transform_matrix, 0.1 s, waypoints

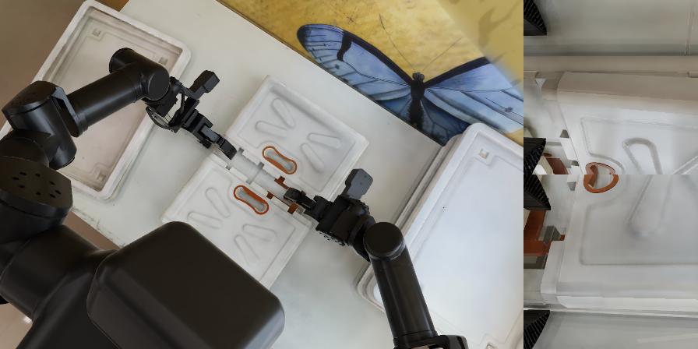R 313 -45 36, 2 41 -91, -2 -91 -41, 105. L 323 211 30, -2 -64 -77, -1 -77 64, 105. Camera 147 -29 1157, 16 10 -98, 55 -83 0
right matrix: 0.999 -0.023 0.024 0.313 -0.031 -0.911 0.411 -0.045 0.012 -0.412 -0.911 0.036; gripper: 0.105
left matrix: 1.000 -0.015 -0.015 0.323 -0.021 -0.772 -0.635 0.211 -0.003 0.635 -0.772 0.030; gripper: 0.105

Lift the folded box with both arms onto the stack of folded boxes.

right matrix: 0.999 -0.026 0.020 0.313 -0.032 -0.910 0.413 -0.020 0.007 -0.413 -0.911 0.036
left matrix: 1.000 -0.016 -0.015 0.322 -0.022 -0.768 -0.640 0.185 -0.002 0.640 -0.768 0.032
